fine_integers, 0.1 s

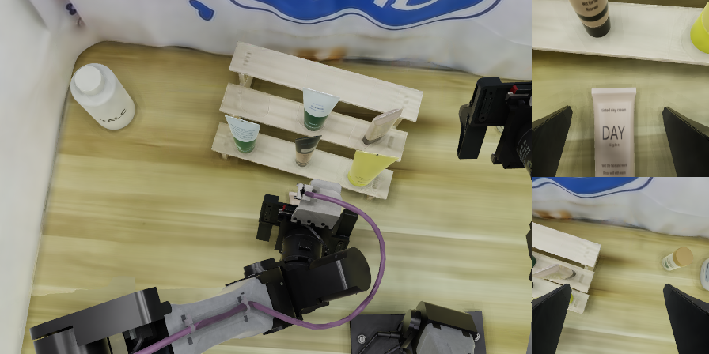R 277 -275 298, 83 0 -56, 1 -100 1, 87. L 206 -58 27, 84 -15 -52, -21 -98 -5, 86. Camera 80 6 905, 20 -1 -98, -3 -100 0
27728,-27492,29756,27694,188,14767,8700,20551,-5820,2693,26636,-3151,15146,8631

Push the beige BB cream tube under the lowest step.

27736,-27495,29769,27689,186,14774,8700,16995,-4970,3405,26326,-2587,15558,8686
